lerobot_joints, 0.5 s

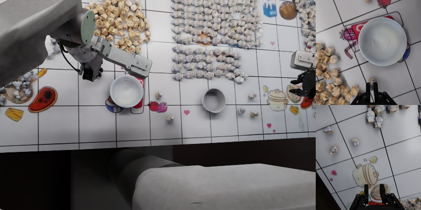R joints 9 93 -35 -107 12 31 60, 283 -446 110, 0 0 -100, 96 -30 0, 23. L joints -48 54 74 -105 3 27 -69, 319 155 34, -9 -28 -96, -95 31 0, 7. Camera 149 199 707, 11 -30 -95, -2 -95 30
{"right_j1.pos": 9.4, "right_j2.pos": 92.6, "right_j3.pos": -34.8, "right_j4.pos": -107.3, "right_j5.pos": 12.2, "right_j6.pos": 30.7, "right_j7.pos": 59.7, "right_grip.pos": 33, "left_j1.pos": -48.4, "left_j2.pos": 53.7, "left_j3.pos": 73.6, "left_j4.pos": -104.8, "left_j5.pos": 2.7, "left_j6.pos": 26.8, "left_j7.pos": -68.7, "left_grip.pos": 9}

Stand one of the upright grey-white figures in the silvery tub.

{"right_j1.pos": 9.4, "right_j2.pos": 92.6, "right_j3.pos": -34.8, "right_j4.pos": -107.3, "right_j5.pos": 12.2, "right_j6.pos": 30.7, "right_j7.pos": 59.7, "right_grip.pos": 31, "left_j1.pos": -50.3, "left_j2.pos": 54.7, "left_j3.pos": 73.7, "left_j4.pos": -106.5, "left_j5.pos": 1.6, "left_j6.pos": 27.8, "left_j7.pos": -69.8, "left_grip.pos": 4}
